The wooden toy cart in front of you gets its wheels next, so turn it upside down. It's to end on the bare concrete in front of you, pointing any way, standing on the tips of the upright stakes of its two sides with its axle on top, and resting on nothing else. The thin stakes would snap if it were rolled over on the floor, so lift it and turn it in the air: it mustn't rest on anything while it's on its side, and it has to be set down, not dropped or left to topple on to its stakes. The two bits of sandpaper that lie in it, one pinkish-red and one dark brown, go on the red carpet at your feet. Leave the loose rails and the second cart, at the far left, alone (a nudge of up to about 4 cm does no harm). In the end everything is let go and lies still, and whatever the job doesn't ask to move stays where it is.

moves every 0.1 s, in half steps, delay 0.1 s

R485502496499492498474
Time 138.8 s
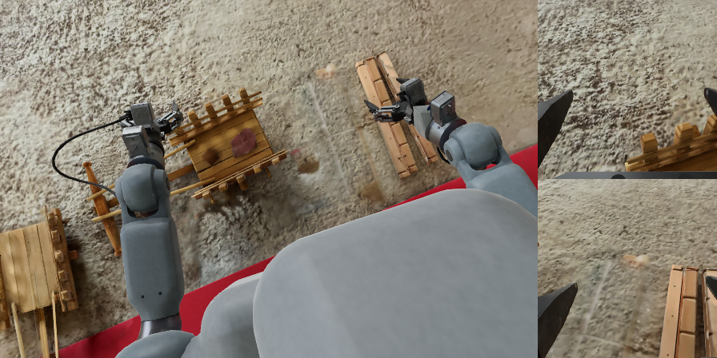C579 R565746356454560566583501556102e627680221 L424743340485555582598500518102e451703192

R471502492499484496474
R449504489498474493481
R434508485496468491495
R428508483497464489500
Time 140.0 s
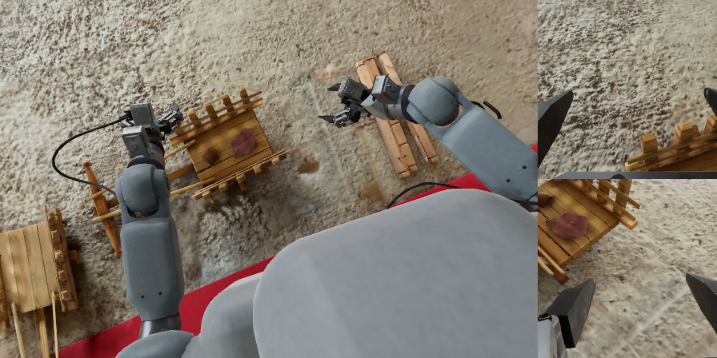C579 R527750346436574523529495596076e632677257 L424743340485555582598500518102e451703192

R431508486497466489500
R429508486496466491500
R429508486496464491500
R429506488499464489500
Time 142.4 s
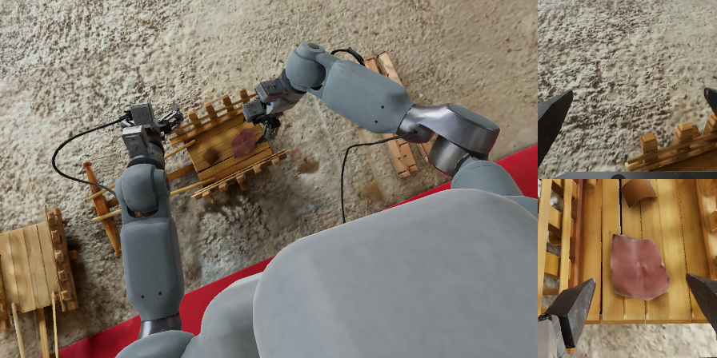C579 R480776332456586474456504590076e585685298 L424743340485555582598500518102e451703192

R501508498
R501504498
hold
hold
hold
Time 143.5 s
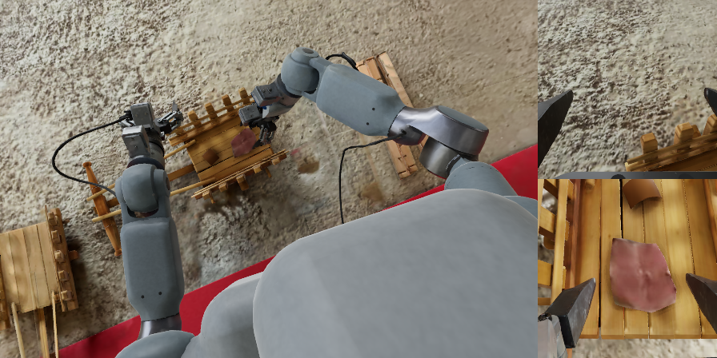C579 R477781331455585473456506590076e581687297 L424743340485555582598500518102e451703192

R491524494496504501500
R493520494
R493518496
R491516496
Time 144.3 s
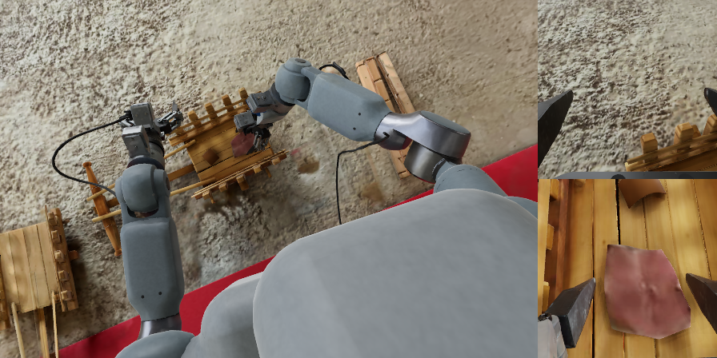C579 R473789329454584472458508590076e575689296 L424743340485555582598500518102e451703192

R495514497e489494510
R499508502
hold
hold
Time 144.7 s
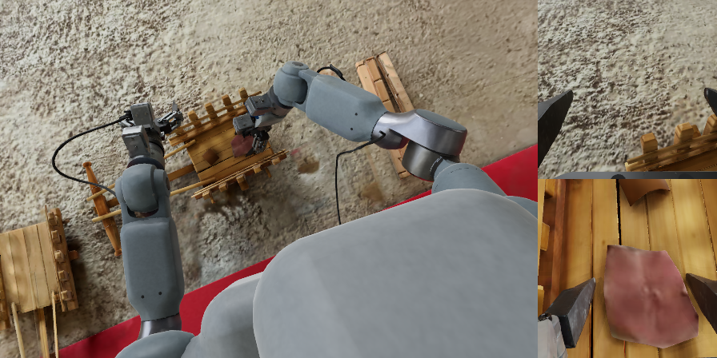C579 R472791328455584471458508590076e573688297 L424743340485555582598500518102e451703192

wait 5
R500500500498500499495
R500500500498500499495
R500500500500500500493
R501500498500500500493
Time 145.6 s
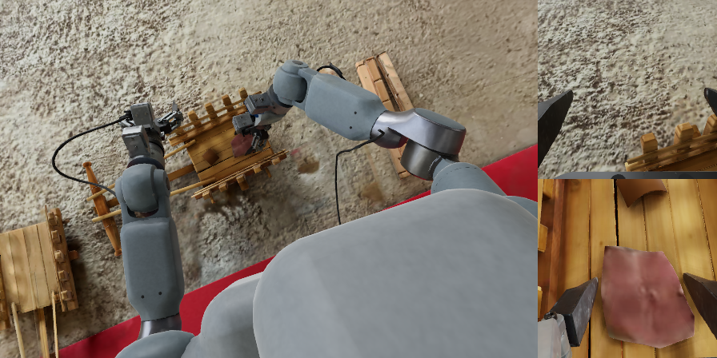C579 R472791328454584471458508590071e573688297 L424743340485555582598500518102e451703192

R501500498500500500493
R502500499500500500493
R502500499500500500493
R502502501500500500493
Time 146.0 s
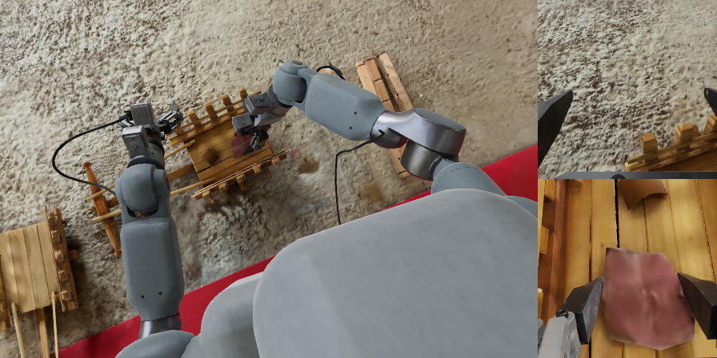C579 R472790328454584471458508590062e573688297 L424743340485555582598500518102e451703192

R504502501500500500493
R504502501500502500493
R502502501500502500493
R502502501500500500495
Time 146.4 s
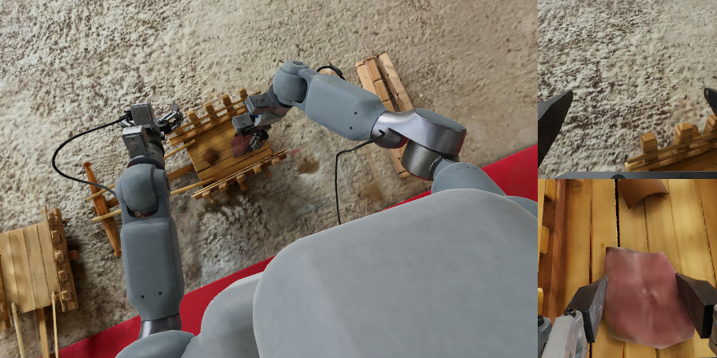C579 R472790328454584471458508590057e573688297 L424743340485555582598500518102e451703192

R504502501501500498495
R504502501499500498506
hold
hold
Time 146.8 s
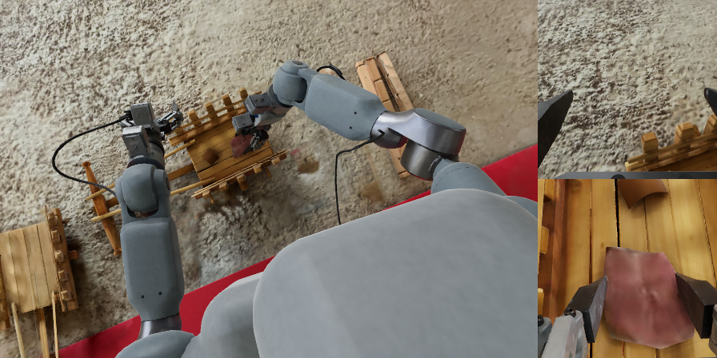C579 R472790328454584471458508590057e573688297 L424743340485555582598500518102e451703192

hold
hold
R503478497
R503456495
R499436496
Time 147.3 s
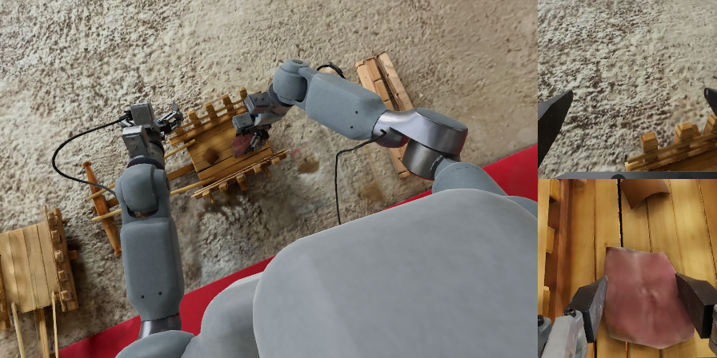C579 R473788328455585471458509590057e574687297 L424743340485555582598500518102e450703191

R495424495 Le469492494
R495422495 Le462490494
R497422495
R500420494 L504500501
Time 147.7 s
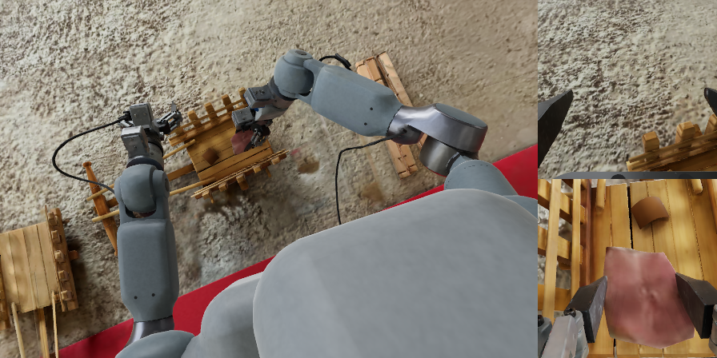C579 R474775326456585470458510590057e582685298 L424743340484555582598500518102e446702191

R502422494
R513428489503502503500 Le474492497
R527432484 Le469490498
R534438480
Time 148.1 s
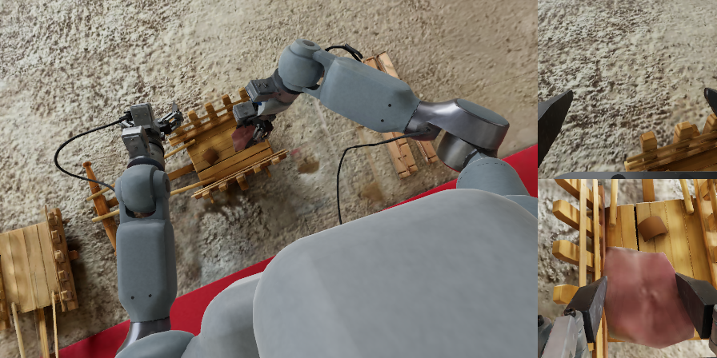C579 R476761324455585472459509591057e590683299 L424743340485555582598500519102e444701190

R543454476501502504500
R555468473501504502500
R561478472500504500500 Le477492500
R557484473501504502500 Le473490499
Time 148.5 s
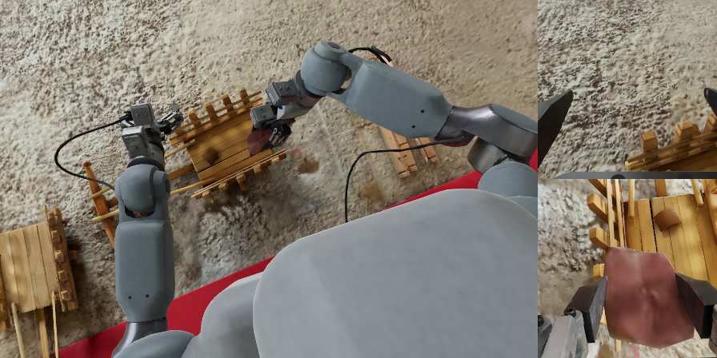C579 R487753319454584472461508592057e604680295 L424743340485555582598500518102e442701190

R562494475
R563500471499504502500
R561498472501506502500
R565502473 Le477490500
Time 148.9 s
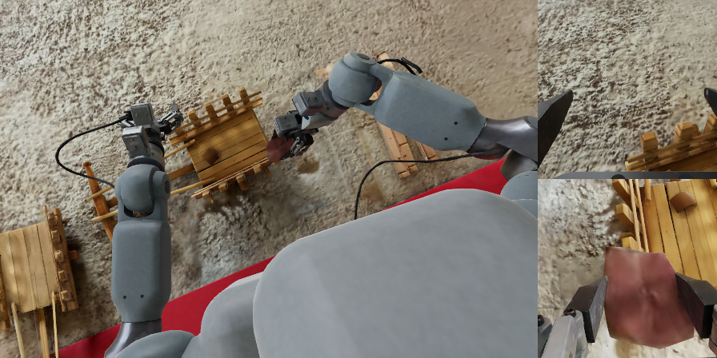C579 R500753314452584474464508593056e617676288 L424743340485555582598500518102e438699190

R563502471499504502500 Le471488501
R562502475
R566502476502504501500
R564502475
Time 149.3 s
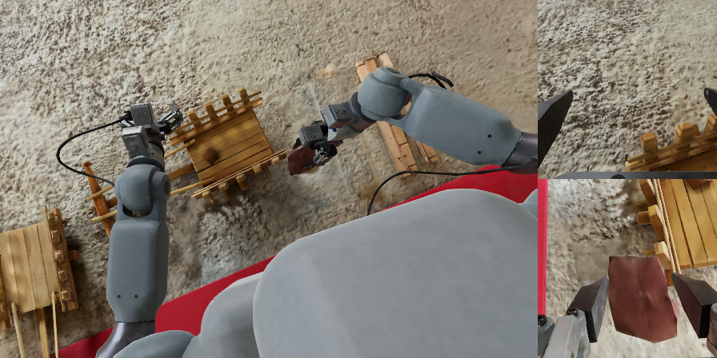C579 R514754309451584476466507594054e629670280 L424743340485555582598500518102e435698190

R565502472502504501506 Le477490500
R565504473502506501500 Le471488501
R500500500500500500500
R500500500500500500506 L500500500
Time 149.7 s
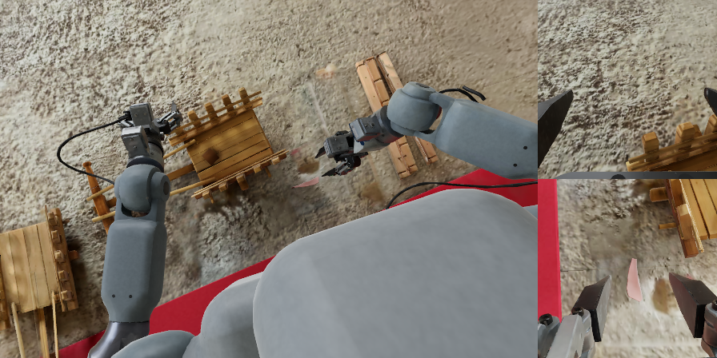C579 R525755304451584478469507595050e638662274 L424743340484555582598500518102e432696190

R504496501
R519504497
R497496503502500501506
R497496503
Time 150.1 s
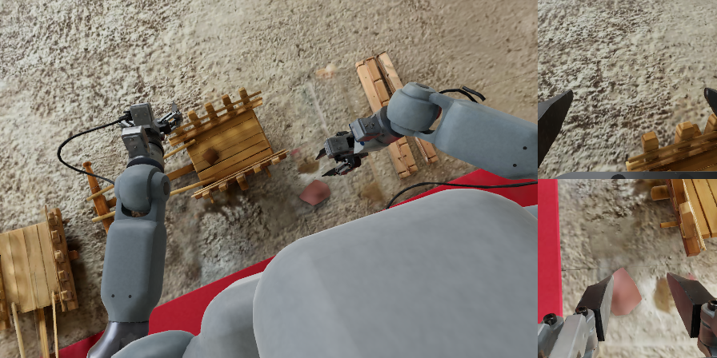C579 R526756304451584478469507595046e638662273 L424743340485555582598500518102e431696190

R497496503
R499498504500500500506
hold
hold
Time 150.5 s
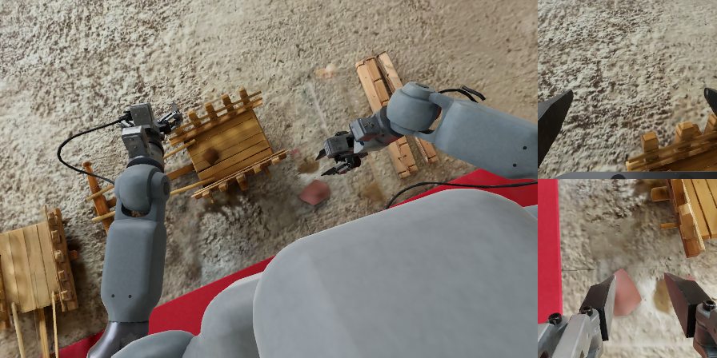C579 R526755304451584478469507595041e638662274 L424743340485555582598500518102e431696190

R499498502502500501506
hold
hold
R499498502500500500506
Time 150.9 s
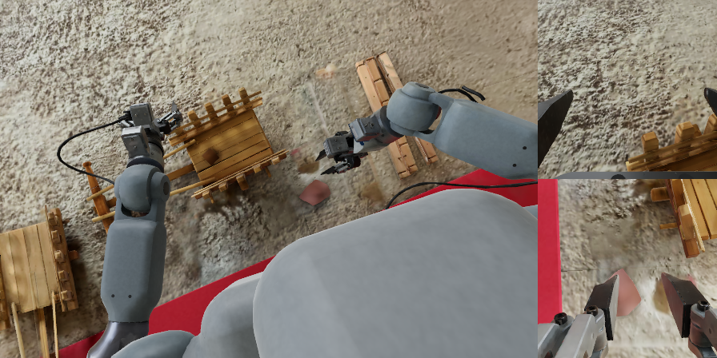C579 R526755304450584478469507595037e638662274 L424743340485555582598500518102e431696190

hold
hold
R499498502500500500506
hold
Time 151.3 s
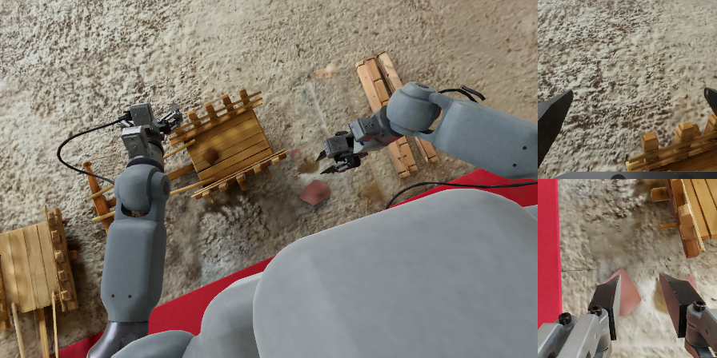C579 R526755304450584478469507595033e638662274 L424743340485555582598500518102e431696190

hold
R499500502500502500506
hold
hold
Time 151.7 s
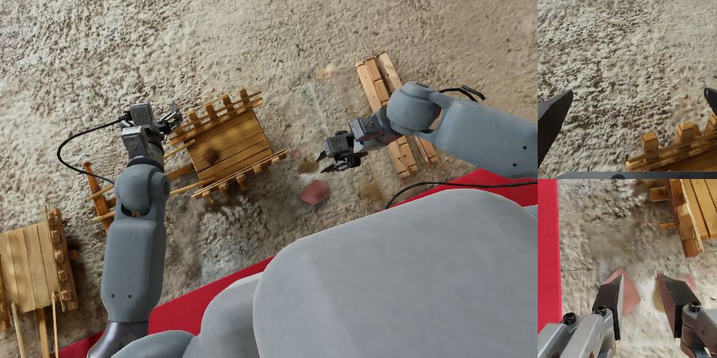C579 R526755304451584478469507595029e638662274 L424743340485555582598500518102e431696190

R500500500500500500506
hold
hold
R500500500500500500506
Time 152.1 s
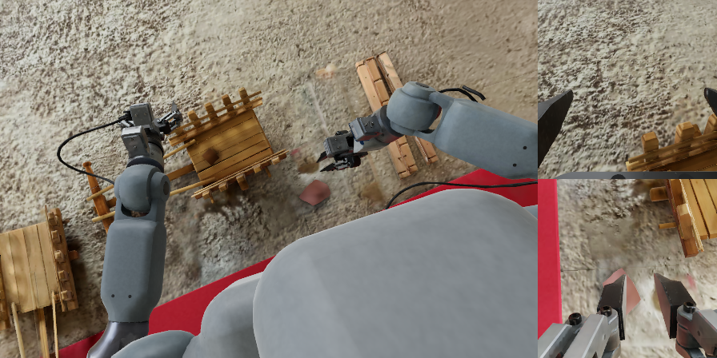C579 R526755304451584478469507595025e638662274 L424743340485555582598500518102e431696190

hold
hold
R500500500500500500506
hold
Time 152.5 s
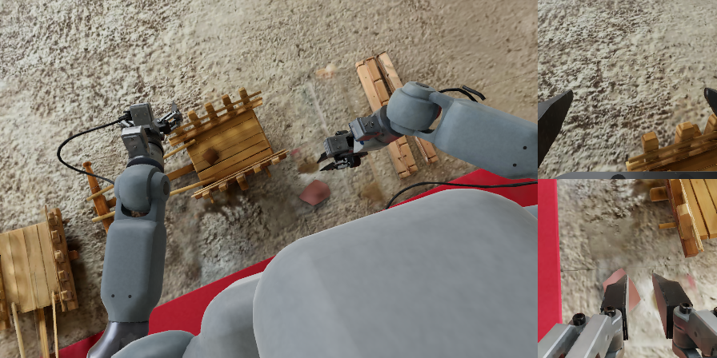C579 R526755304451584478469507595021e638662274 L424743340485555582598500518102e431696190

hold
R500500500500500500506
hold
hold
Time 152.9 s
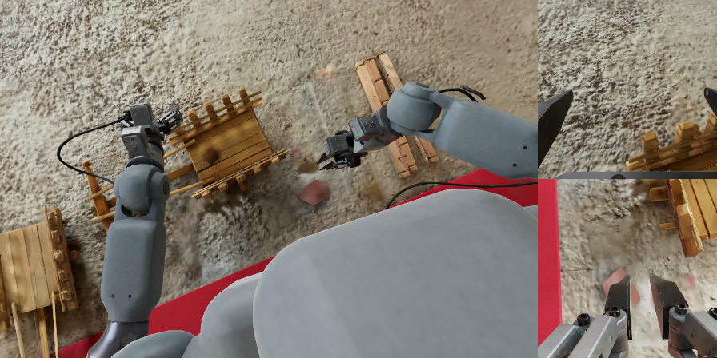C579 R526755304451584478469507595016e638662274 L424743340485555582598500518102e431696190

R500500500500500500506
hold
hold
R500500500500500500506
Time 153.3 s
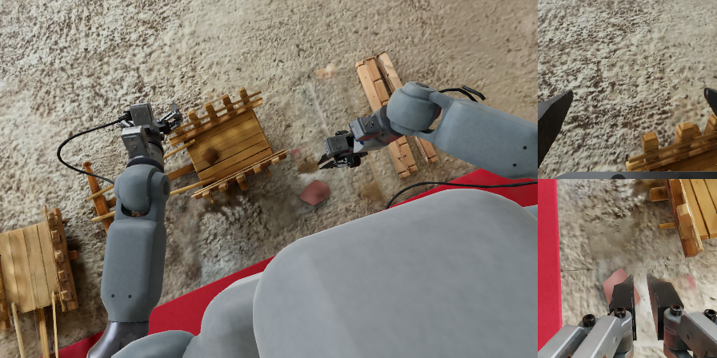C579 R526755304451584478469507595012e638662274 L424743340485555582598500518102e431696190

hold
hold
R500500500500500500506
hold
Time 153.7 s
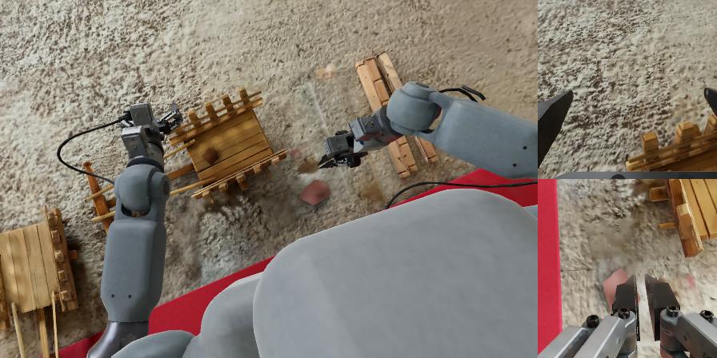C579 R526755304451584478469507595008e638662274 L424743340485555582598500518102e431696190

hold
R500500500500500500506
hold
hold
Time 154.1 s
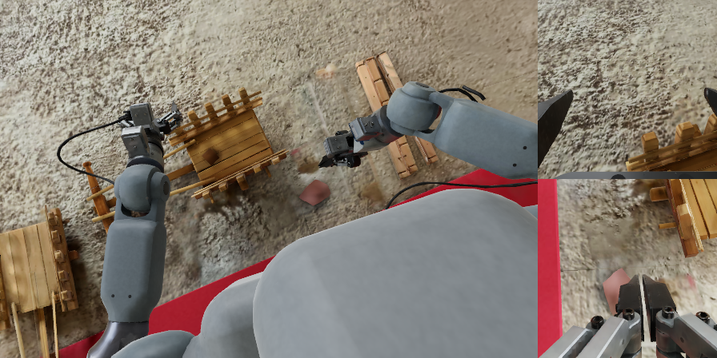C579 R526755304451584478469507595004e638662274 L424743340485555582598500518102e431696190

R500500500500500500506
hold
hold
R500500500500500500506
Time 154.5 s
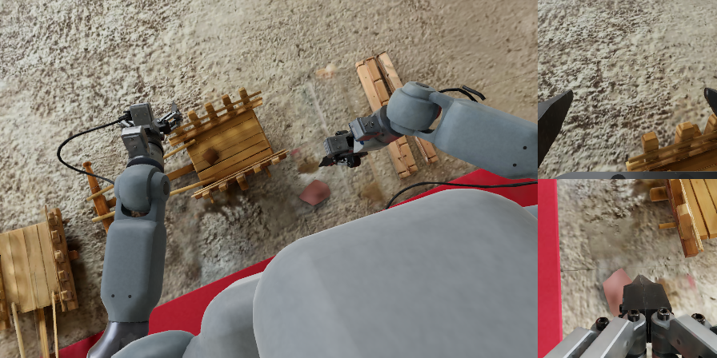C579 R526755304451584478469507595000e638662274 L424743340485555582598500518102e431696190

hold
R505520497502496501540
R510538494502490501540
R517560490501486498540
R520570489501484496540
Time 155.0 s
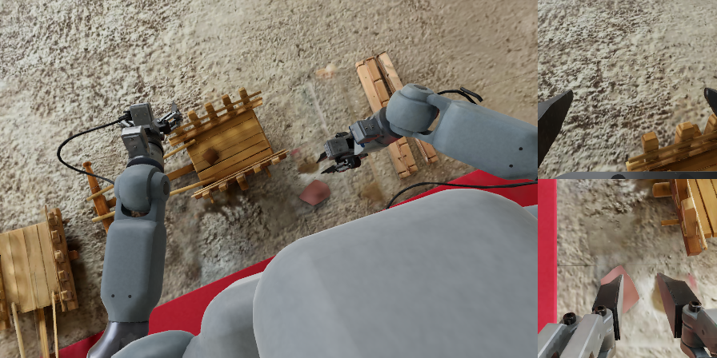C579 R527760304451584477465505593036e637664274 L424743340485555582598500518102e431696190

R519566490501486496536
R519566490501486498523
R519566492502486499509
R519562492501486498500
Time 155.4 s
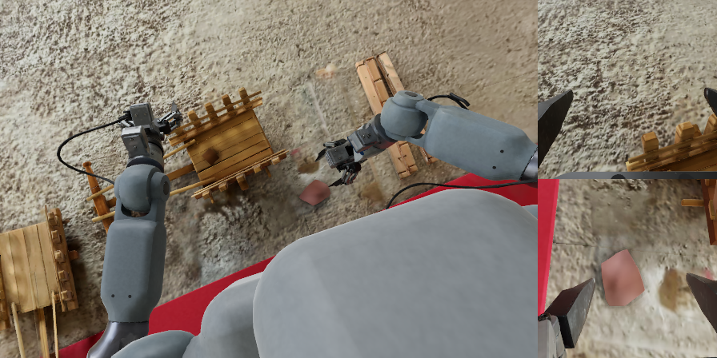C579 R530773302455585473454504589077e634668275 L424743340485555582598500518102e431696190

R512538495501492498500
R511530497501494498500
R510530494501492498500
R510532494501494498500
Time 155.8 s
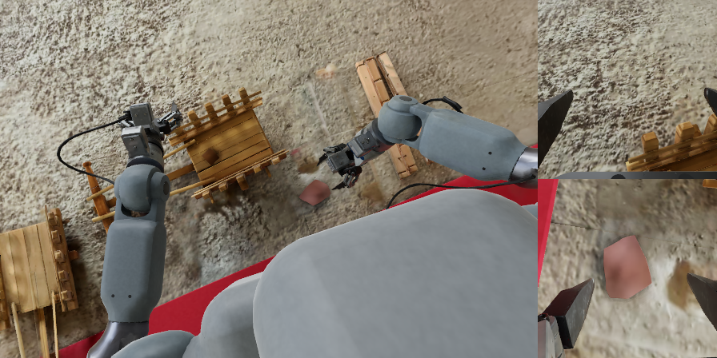C579 R532781301458586471449503586077e631671275 L424743340485555582598500518102e431696190

R507526496501494498500
R505522497
R503518497500496500500
R505516495
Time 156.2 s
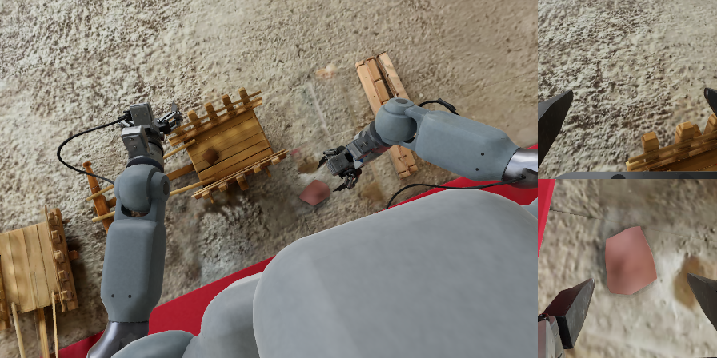C579 R533786301459586470446503584077e629673276 L424743340485555582598500518102e431696190

R505516497500496500500
R505516497502494501500
R503514497
R503506497
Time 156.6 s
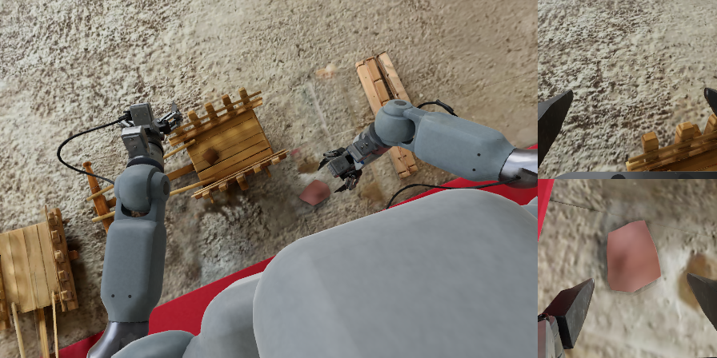C579 R534789300460586470443503582077e628674276 L424743340485555582598500518102e431696190

R501502498
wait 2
R492518492500498500500
R486534484500496500500
R483540479498496499500
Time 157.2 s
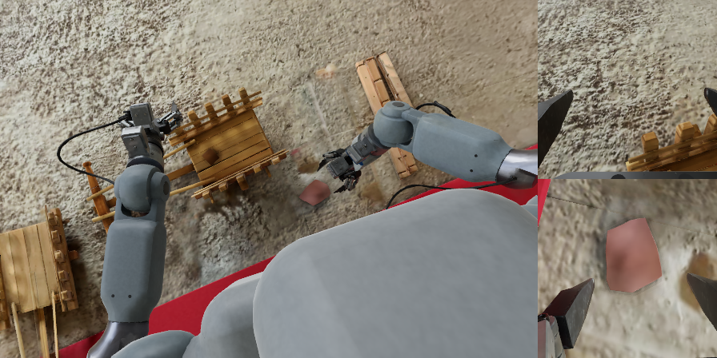C579 R533791300460587470442502582077e627675276 L424743340485555582598500518102e431696190

R486538484499496498500
R492524492
R492520492
R493520494
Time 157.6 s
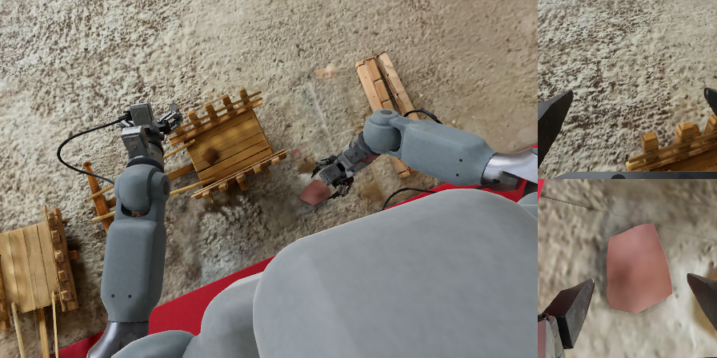C579 R531797297461587468441503581077e622680276 L424743340485555582598500518102e431696190

R490520489
R494516492
R495512495
R495512495
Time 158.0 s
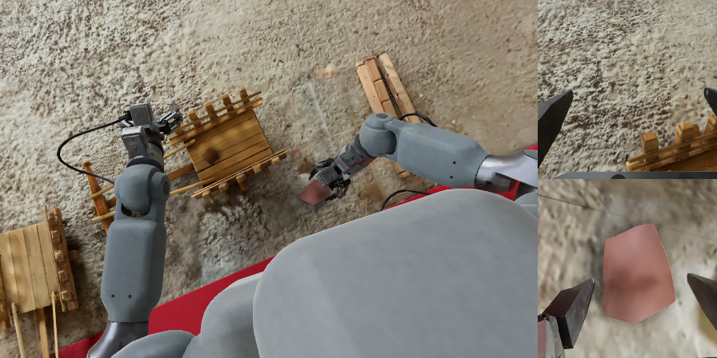C579 R529800296462587468441503581077e620682276 L424743340485555582598500518102e431696190

R496514493
R496516493
R498510493
R499504496
